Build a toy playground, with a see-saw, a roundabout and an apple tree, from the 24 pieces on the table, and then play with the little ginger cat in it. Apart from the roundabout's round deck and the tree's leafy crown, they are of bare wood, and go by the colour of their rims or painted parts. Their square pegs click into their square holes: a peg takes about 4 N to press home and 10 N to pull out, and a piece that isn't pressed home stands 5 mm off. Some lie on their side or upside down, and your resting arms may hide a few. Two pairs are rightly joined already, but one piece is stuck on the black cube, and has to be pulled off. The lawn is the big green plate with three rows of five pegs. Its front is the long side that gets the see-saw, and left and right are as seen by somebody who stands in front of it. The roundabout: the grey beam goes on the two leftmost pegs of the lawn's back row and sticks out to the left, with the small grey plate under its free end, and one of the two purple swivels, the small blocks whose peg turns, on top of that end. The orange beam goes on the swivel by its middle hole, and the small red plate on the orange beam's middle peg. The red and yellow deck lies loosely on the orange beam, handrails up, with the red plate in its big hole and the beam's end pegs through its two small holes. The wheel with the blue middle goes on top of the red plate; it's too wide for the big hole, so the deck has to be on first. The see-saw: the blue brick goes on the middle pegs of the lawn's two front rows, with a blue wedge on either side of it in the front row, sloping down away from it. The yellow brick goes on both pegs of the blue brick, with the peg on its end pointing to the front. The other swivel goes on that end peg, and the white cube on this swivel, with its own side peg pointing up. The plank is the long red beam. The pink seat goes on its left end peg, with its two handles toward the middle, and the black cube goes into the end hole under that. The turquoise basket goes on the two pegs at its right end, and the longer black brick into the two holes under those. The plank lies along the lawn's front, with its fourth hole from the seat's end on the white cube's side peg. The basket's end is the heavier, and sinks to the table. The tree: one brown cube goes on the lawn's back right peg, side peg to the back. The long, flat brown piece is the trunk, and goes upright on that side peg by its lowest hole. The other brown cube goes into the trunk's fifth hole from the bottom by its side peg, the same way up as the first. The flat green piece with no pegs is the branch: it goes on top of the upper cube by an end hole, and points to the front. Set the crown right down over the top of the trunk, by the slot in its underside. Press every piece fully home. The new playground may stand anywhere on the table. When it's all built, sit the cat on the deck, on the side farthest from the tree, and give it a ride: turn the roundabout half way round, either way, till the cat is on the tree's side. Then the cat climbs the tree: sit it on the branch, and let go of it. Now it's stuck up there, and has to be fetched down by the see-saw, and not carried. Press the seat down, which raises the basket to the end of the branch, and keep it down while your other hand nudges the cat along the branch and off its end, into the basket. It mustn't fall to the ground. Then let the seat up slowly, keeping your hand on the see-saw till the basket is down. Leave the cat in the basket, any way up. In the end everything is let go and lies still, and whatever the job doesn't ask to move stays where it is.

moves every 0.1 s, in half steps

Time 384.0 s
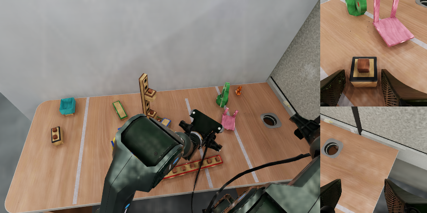C553 R604618306541586530553504415056 L545659339549564559577500437048

R406574550500508538500 L481430486
R382588551497510546500 L469408487504498496500
R362592543491516549500 L432394499500488498506
R356592533485518549500 L400388509496480498506
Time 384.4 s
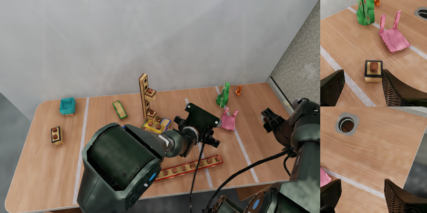C553 R586630315523593527547514413056 L538647338546564561580499440051

R350588512477522546500 L374392508494474499507
R348586495473522541500 L365398499494472499505
R358578476468522533500 L363406479494474501506
R371570464467522525500 L361412467494474503505
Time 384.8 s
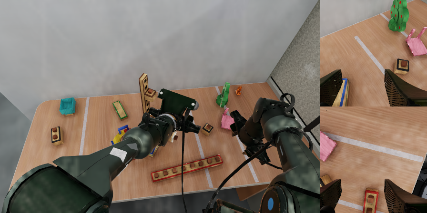C553 R563642316506599514535511407056 L515631338535568564589496455057

R400564459470520517500 L361422451493472505500
R422560457473516511500 L362430441491468505500
R453554467481510508500 L356442434491464505500
R474550477487506505500 L353450432491458507500
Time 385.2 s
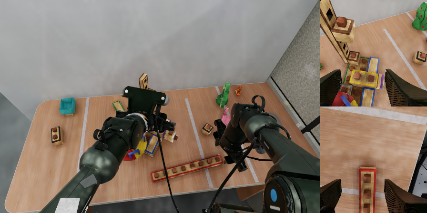C553 R552650311501600501527501404056 L492620330521573566597495474059

R485540486494502503500 L348460435489452507500
R491530491 L345468441487446507500
R493520491 L339476462485438506500
R493514491 L337478482485436504500
